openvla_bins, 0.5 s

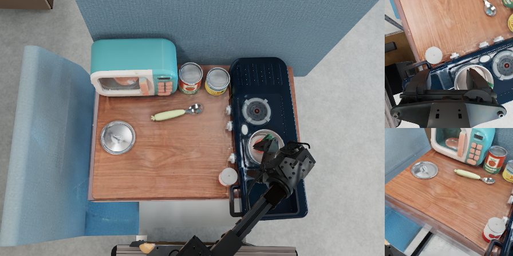R 147 74 742, -32 12 94, 30 -93 22, 51. Camera 911, 6 -26 -96

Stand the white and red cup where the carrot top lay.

105 148 164 117 150 90 255
